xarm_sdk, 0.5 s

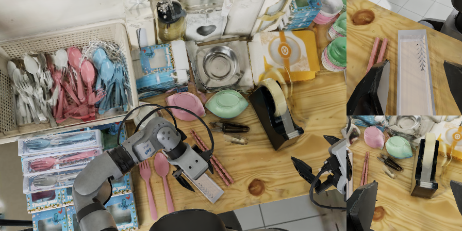R 166 -280 205, 74 32 -60, 37 -93 -3, 80. L 158 -58 43, -67 -45 -59, -55 84 -2, 59. Camera 106 23 907, 25 -5 -97, -18 -98 0
right.set_servo_cartesian([165.7, -279.5, 205.5, -177.3, -53.2, 19.8])
right.set_gripper_position(850)
left.set_servo_cartesian([158.4, -57.7, 43.1, -178.0, -53.6, -148.6])
left.set_gripper_position(627)

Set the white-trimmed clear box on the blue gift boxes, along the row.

right.set_servo_cartesian([165.7, -279.6, 205.5, -177.4, -53.3, 19.8])
left.set_servo_cartesian([159.1, -60.8, 25.4, -180.7, -53.3, -146.8])
left.set_gripper_position(616)
